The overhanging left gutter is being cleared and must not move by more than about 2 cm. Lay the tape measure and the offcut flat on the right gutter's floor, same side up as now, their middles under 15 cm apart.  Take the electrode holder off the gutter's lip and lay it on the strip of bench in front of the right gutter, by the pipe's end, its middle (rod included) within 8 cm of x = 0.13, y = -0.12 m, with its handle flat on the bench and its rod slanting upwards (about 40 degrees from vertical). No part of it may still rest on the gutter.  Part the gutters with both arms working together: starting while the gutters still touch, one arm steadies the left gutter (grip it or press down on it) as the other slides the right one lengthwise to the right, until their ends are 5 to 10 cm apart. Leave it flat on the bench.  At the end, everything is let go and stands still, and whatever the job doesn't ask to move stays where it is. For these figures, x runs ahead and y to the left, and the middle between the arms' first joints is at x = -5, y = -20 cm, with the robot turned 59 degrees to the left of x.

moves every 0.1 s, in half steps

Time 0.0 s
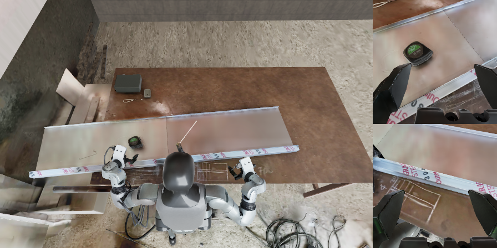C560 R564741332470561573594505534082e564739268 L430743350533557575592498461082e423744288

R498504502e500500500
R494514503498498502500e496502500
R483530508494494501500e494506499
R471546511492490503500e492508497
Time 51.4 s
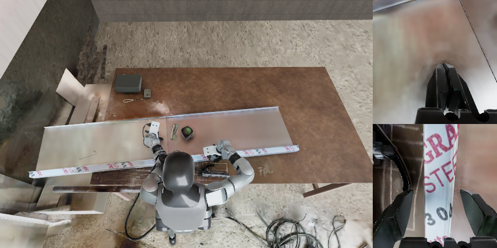C560 R540781353477597499495500600059e568723314 L458786400515575565597502475000e470738331

L503520488
L504520486494500499500
L502518486494498499500
L500518486494498499500
L497518488494498499500
L499518488494500499500
L500518486494500499500
L502518486494500499500
L502518486494500499500
L500518486494498499500
L497518488494498499500
L499518488494498499500
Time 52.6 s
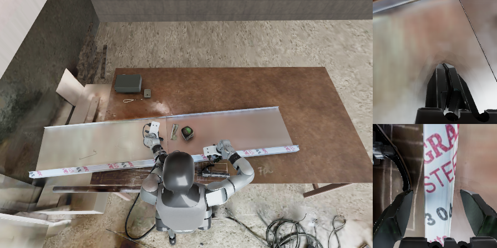C560 R540781353477597499495500600059e568723314 L458786400515574565597502476000e470738331

L502520486492500499500
R500500500500502500482 L502518486494500499500
R500500500500502500482 L502520486492500499500
R500500498500502500460 L500518486494498499500
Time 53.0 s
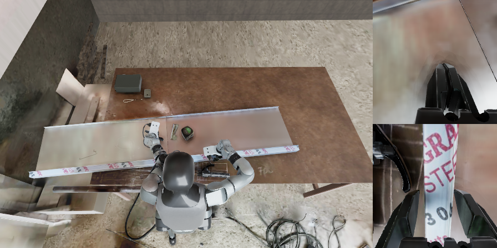C560 R540781353478597498495501600037e568723314 L458786400515574565597502476000e470738331

R500500498500500500460 L502520486492500499500
R500500500500500500470 L497518488494498499500
R500500502502500500472 L502520486492500499500
R500500502502500500472 L502518486494498499500
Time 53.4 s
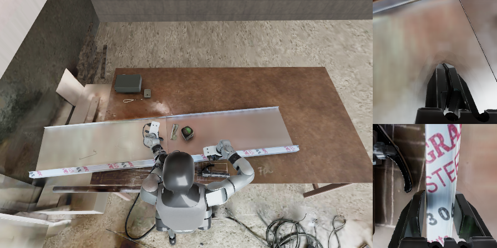C560 R540781353478597498495501600029e568723313 L458786400515574565597502476000e470738331

R500500502502500500472 L502520486494500499500
R508500503 L498518486494498499500
R516500504 L502518486492500499500
R524500503500502500490 L502518486492500499500
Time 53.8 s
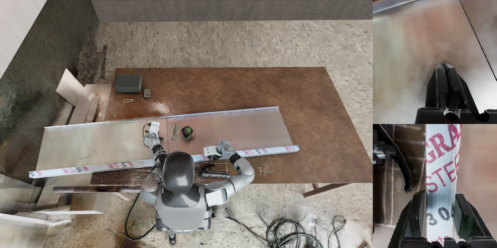C560 R540781353477597498494501600029e569722313 L458786400515574565597502476000e470738331

R530500503 L502520486492500499500
R532498504 L504520486492500499500
R534500504 L504518486492500499500
R536500504 L502518486494500499500
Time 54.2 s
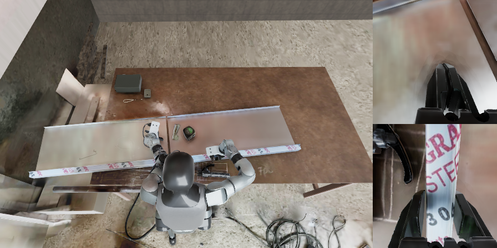C560 R543781353476597498493501600029e569722312 L458786400515574565597502476000e470738331

R536500504500506496490 L502518486494500499500
R538498504500506496490 L500518486494498499500
R538498504500506496490 L500518486494498499500
R532500504500506496490 L500518486492498499500
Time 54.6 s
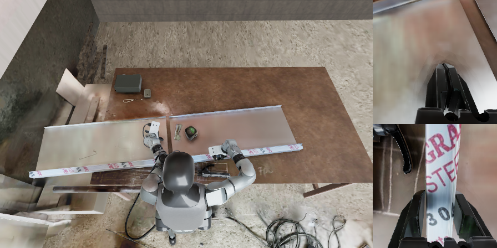C560 R547781353476597498493501600029e570722312 L458786400515574565597502476000e470738331

R532498504500506496490 L500518486492500499500
R532498504500506496490 L500520486492500499500
R534500504500506496490 L502520486492500497500
R532500504500508496490 L504518486492500497500
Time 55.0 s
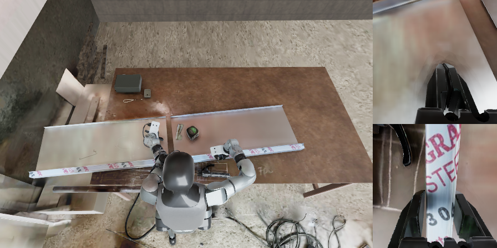C560 R549781354475597498493500600029e570722312 L458786400515574565597502475000e470738331

R532500504500508496490 L504520484492500499500
R530500503500508496490 L502518484494498499500
R532500504500508496490 L500518486494498499500
R530500503498508496490 L500518486494498499500
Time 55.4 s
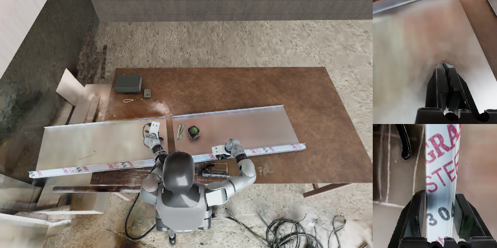C560 R551781354475597498493500600029e570722312 L458786400514574565597503476000e470738331

R528500503499508494490 L502520486492500497500
R528500501499508494490 L500518486492500497500
R526500501498506496490 L504520486492500497500
R528498501500506496490 L504520486492500499500
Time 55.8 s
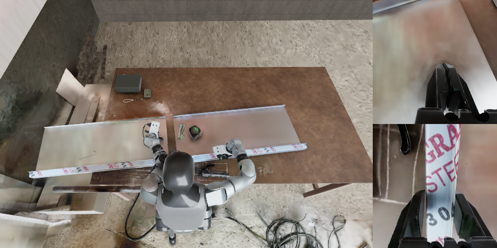C560 R553781354475597498494500600029e570722312 L458786400515574565597502475000e470738331

R526500501500506496490 L504518486492500499500
R522500503500506496490 L504520484492500499500
R526500503498508496490 L502518484494498499500
R526500503498508496490e502488504 L500518486494498499500
